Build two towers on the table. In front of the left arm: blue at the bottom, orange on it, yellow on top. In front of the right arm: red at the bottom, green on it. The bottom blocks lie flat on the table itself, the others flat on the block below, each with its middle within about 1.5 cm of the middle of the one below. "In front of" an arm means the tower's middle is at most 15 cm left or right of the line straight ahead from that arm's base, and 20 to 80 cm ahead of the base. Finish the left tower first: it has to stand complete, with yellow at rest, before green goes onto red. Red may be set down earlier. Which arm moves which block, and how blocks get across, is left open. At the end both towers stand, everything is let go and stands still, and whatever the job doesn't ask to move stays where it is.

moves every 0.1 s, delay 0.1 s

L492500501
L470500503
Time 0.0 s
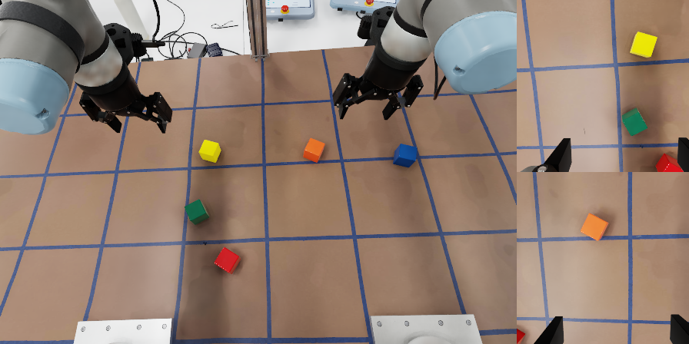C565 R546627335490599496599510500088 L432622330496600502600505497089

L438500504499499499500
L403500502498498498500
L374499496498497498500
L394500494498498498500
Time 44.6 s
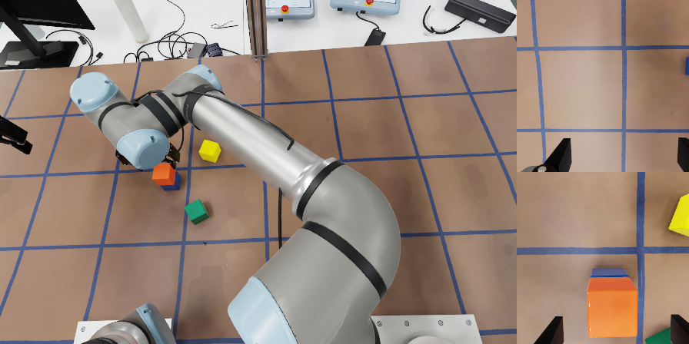C565 R421675334501600499600499502088 L364622320500600500600500502089

R499490499
R499493499
R499497499
hold
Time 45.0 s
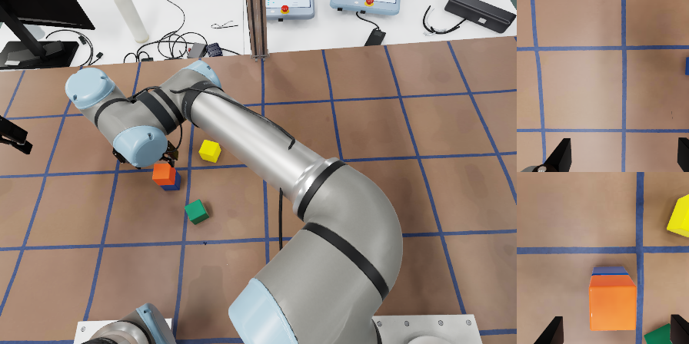C565 R421672334500600500600500502088 L364622320500600500600500502089

hold
R500503500
R500503500
R500503500
R501503500
R501503500
R501502500
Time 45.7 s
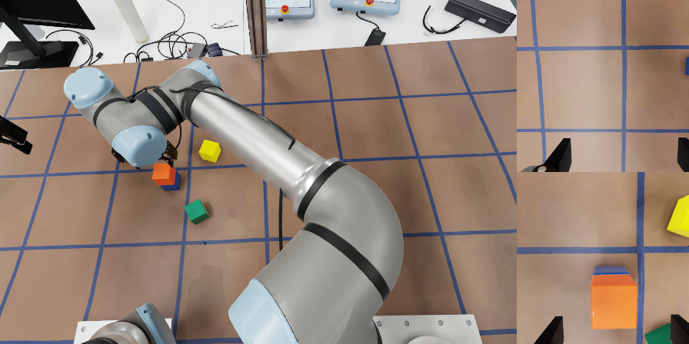C565 R420672334500600500600500502088 L364622320500600500600500502089

hold
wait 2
R529508529500510500500
R586522578500529500500
R584521576500529500500
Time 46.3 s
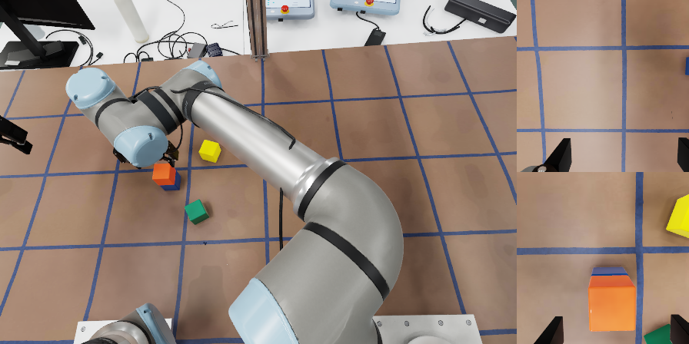C565 R424674337501600499600499498088 L364622320500600500600500502089

R603522587501535501500
R577515562501526501500
R554509541501518501500
R531504524501510500500
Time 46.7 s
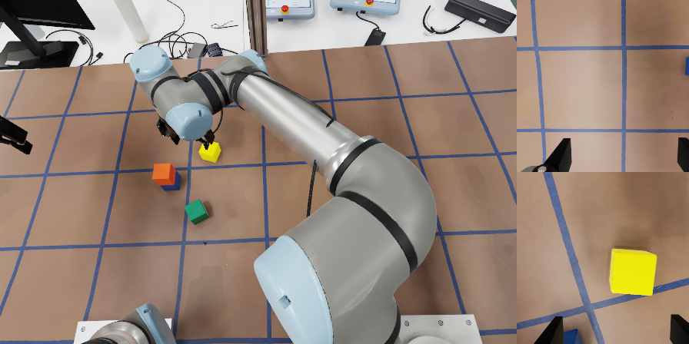C565 R446680356500600499596500473088 L364622320500600500600500502089

R516500512500505500500
R507498506
R504497503
R502497502
